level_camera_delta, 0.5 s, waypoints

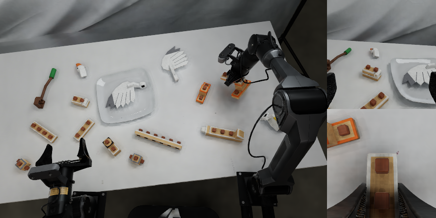R 231 758 457, -16 98 8, 66 5 75, 31. L -340 647 164, -14 16 98, 99 -4 15, 100. Camera 840, -5 92 40, 100 6 0

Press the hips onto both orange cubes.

R430473476529473536469 L500500500
